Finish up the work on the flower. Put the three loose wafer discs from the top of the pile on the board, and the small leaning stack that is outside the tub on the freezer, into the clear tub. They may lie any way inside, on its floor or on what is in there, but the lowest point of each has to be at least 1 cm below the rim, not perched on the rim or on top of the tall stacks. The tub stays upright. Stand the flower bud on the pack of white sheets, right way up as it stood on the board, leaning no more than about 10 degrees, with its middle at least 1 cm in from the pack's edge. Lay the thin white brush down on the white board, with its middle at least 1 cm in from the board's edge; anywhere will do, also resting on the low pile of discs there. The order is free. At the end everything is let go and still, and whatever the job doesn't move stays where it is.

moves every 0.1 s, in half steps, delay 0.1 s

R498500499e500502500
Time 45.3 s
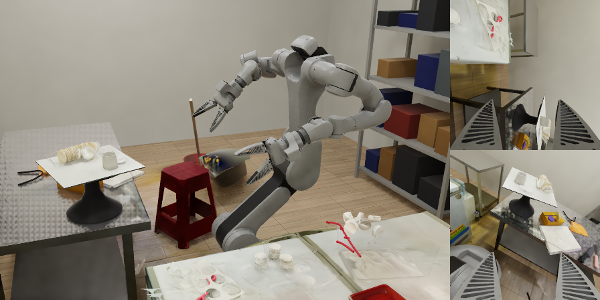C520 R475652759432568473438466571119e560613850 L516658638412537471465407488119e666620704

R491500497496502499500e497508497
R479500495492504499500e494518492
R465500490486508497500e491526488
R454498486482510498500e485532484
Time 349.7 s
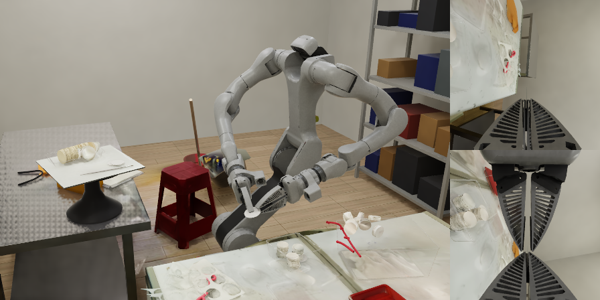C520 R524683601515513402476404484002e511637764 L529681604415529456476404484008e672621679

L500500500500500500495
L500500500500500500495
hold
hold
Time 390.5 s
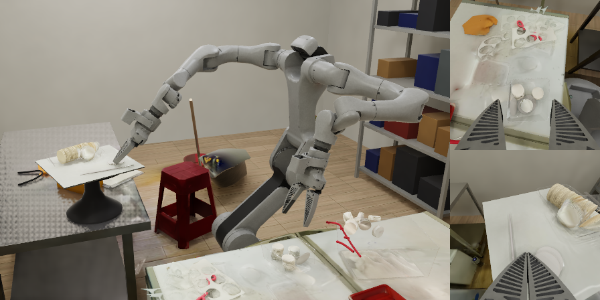C520 R392666679436575481472500596000e484585769 L560684591468593481449500586098e661584626

R505462493497500503500e497464508
R505472493e498466506
R509472493497496508500
R519474494497494509500
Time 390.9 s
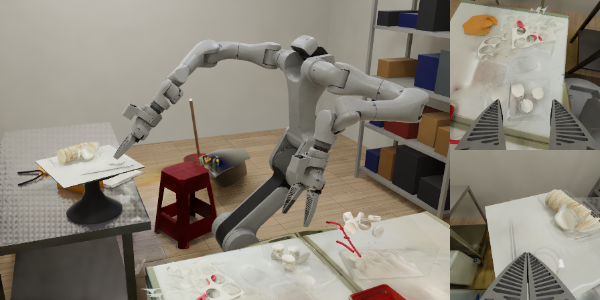C520 R393661678435573480471501596000e484581771 L560684591468593481449500586098e661584626

R525478502497496509500
R522478504497496509500
R522478504497496509500e500466530
R522478504497496509500e501462526
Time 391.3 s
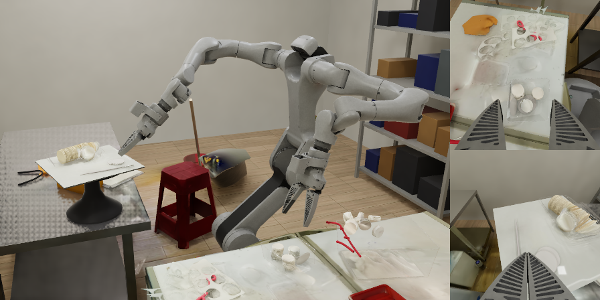C520 R398659680432569477468499595000e483578777 L560684591468593481449500586098e661584626

R519470494494494511540
R515478495495496509540
R513488500498498506540
R511488500498498506525e502472505
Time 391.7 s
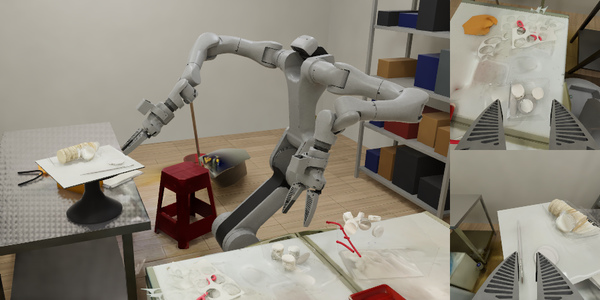C520 R402656679429565474465500594045e483573781 L560684591468593481449500586098e661584626

R510488501498498506515e503468503
R510478491496496505505
R510482491497496503500
R508490496
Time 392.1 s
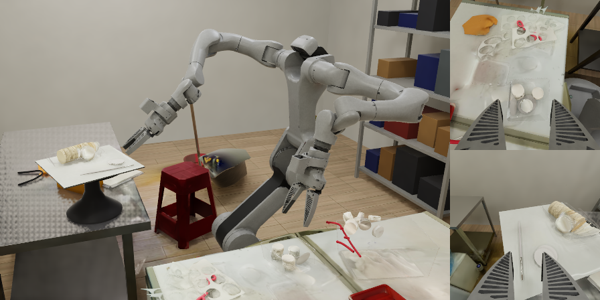C520 R404655680428563472464500593058e484569782 L560684591468593481449500586099e661584626

R507490498499498504500e503478499
R506490500e503474497
R508484490496498505500
R508488490
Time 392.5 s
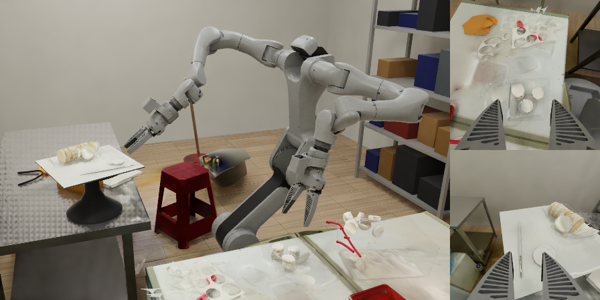C520 R405653680427562471463500593058e484567782 L560684591468593481449500586099e661584626

R508494496
R504494499e505476493
R503492499499498504500e505472491
R506484489498496506500
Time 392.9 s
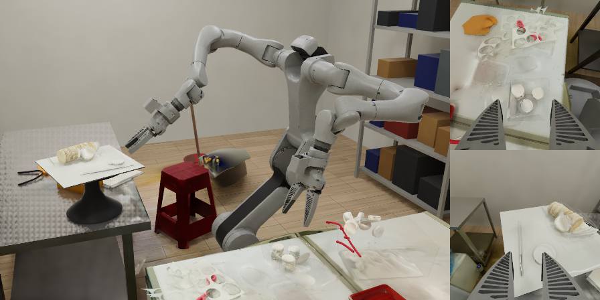C520 R406654681426561471463499593058e484565782 L560684591468593481449500586099e661584626

R507488492
R506492494
R505492498
R505492498499498504500e505480493
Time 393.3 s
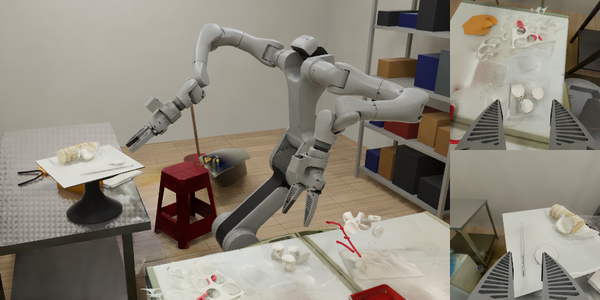C520 R407653680426560470462499592058e485562781 L560684591468593481449500586099e661584626

R505492498e505476491
R508488490
R505490491
R503498497
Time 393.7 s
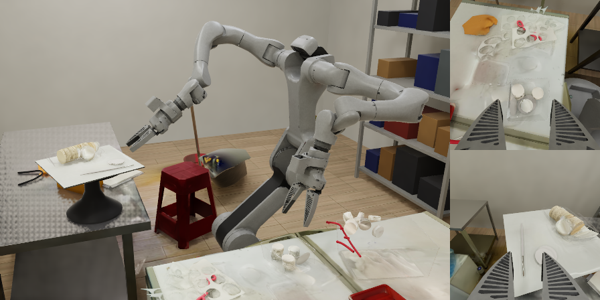C520 R407652680425559469461499592058e485560781 L560684591468593481449500586099e661584626

R503498497
R503498497
R501498496
hold
hold
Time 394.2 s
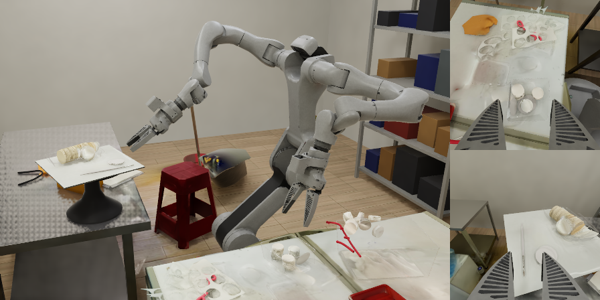C520 R407652680426559469461499592058e485560781 L560684591468593481449500586099e661584626

hold
hold
hold
hold
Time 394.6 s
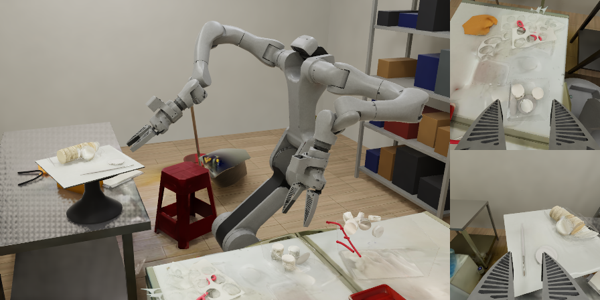C520 R407652680425559469461499592058e485560781 L560684591468593481449500586099e661584626

hold
hold
hold
hold
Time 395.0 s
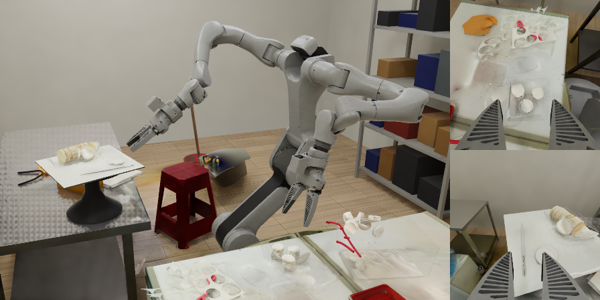C520 R408652680426559469461499592058e485560781 L560684591468593481449500586099e661584626

hold
hold
hold
hold
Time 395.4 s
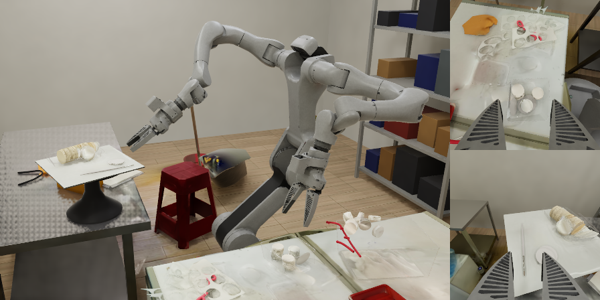C520 R408652680426559469461499592058e485560781 L560684591468593481449500586099e661584626

done
